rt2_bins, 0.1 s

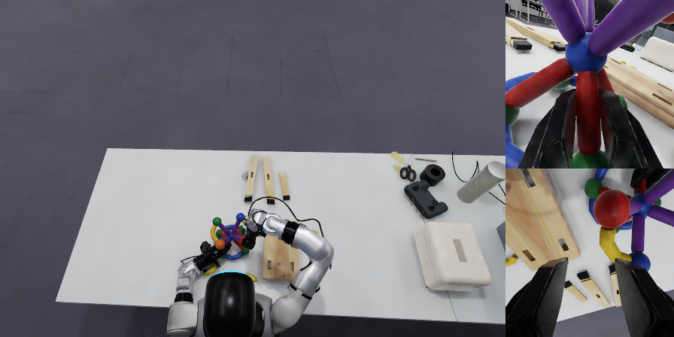R 278 -54 189, 17 6 -98, 38 92 12, 36. L 279 44 52, 57 -82 0, -78 -54 33, 17. Camera -103 -45 1184, 54 -1 -84, -1 -100 0

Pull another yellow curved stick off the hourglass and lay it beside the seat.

0 128 140 128 127 125 142 143 128 128 128 128 128 128 255
